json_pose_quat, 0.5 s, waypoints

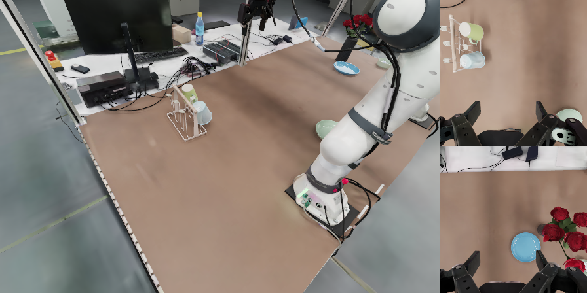R 593 -581 505, 15 -3 -99, -1 -100 3, 88. L 522 480 461, -3 -3 -100, -5 -100 3, 88. Camera -52 1145 760, 47 -46 -75, -63 -77 8
{"right": {"position": [0.593, -0.581, 0.505], "rotation": [0.013, 0.997, -0.004, 0.073], "gripper": 0.088}, "left": {"position": [0.522, 0.480, 0.461], "rotation": [0.014, 0.999, -0.024, -0.016], "gripper": 0.088}}

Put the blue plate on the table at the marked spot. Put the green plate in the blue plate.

{"right": {"position": [0.574, -0.575, 0.434], "rotation": [0.103, 0.993, -0.005, 0.050], "gripper": 0.032}, "left": {"position": [0.482, 0.442, 0.408], "rotation": [0.029, 0.998, -0.053, -0.022], "gripper": 0.029}}
